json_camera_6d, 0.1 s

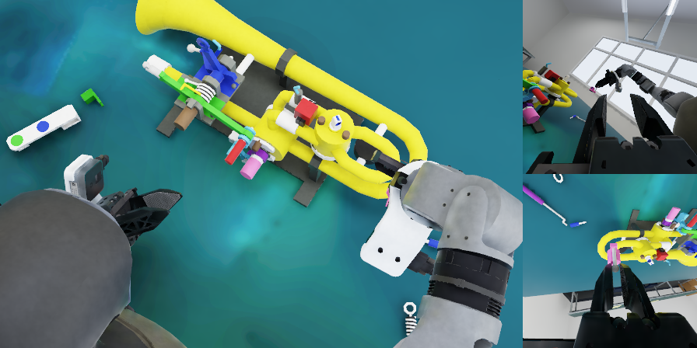R 163 17 777, 0 -3 100, -88 -47 -2, 9. L -112 34 789, 85 -27 -46, -30 46 -83, 32. Camera 949, 0 -36 -93
{"right": {"position": [0.163, 0.017, 0.777], "rotation": [-0.468, 0.884, 0.025, -0.884, -0.467, -0.017], "gripper": 0.009}, "left": {"position": [-0.112, 0.034, 0.789], "rotation": [-0.433, -0.845, -0.314, -0.301, 0.464, -0.833], "gripper": 0.032}}

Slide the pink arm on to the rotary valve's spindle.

{"right": {"position": [0.133, 0.009, 0.773], "rotation": [-0.634, 0.773, 0.023, -0.772, -0.634, 0.031], "gripper": 0.000}, "left": {"position": [-0.112, 0.034, 0.790], "rotation": [-0.432, -0.845, -0.315, -0.301, 0.464, -0.833], "gripper": 0.032}}
